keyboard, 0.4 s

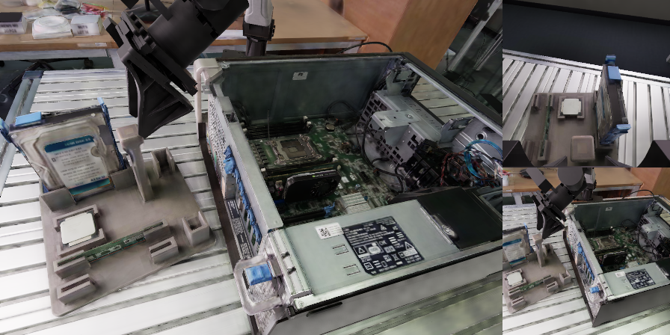R -120 241 300, -68 62 -38, -49 -2 87, 43. Camera 397, 8 73 68, 99 -11 0

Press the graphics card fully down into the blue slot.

> a6 f7 s3 x1
